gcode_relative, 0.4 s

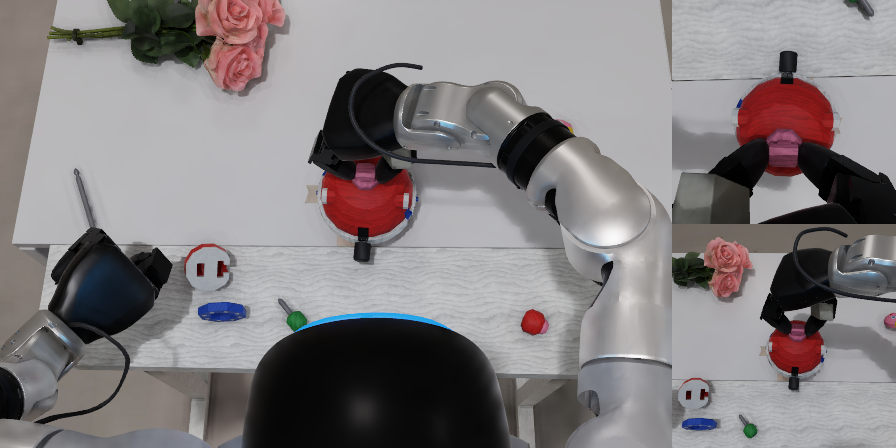R 332 10 117, -8 -2 -100, 7 100 -2, 18, tips -8 64 126, -12 91 123, -48 36 55. L 243 285 66, 45 25 -85, 47 -88 -1, 32, tips 19 63 125, 19 103 129, 51 47 52. Camera -1 2 845, 35 5 -93, -1 -100 -6

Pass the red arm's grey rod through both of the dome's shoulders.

T1 G91 G1 X0.0 Y0.0 Z0.0 A0.0 B0.0 C0.0 S0.0
T2 G91 G1 X-5.0 Y-6.0 Z0.8 A0.0 B0.0 C0.0 S37.6
